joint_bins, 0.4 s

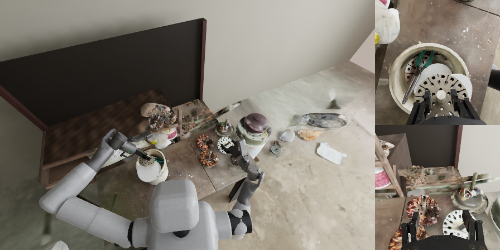R joints -1 8 33 -124 -7 47 55, 471 -321 261, 93 28 -25, 29 -96 1, 72. L joints -140 55 131 -101 -88 64 -40, 409 195 293, 12 -38 -92, -78 -61 15, 34. Camera -96 -37 1216, 62 -3 -79, -8 -100 -3

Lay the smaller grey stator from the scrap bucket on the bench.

128 128 128 128 128 128 128 255 124 126 134 128 126 124 128 0
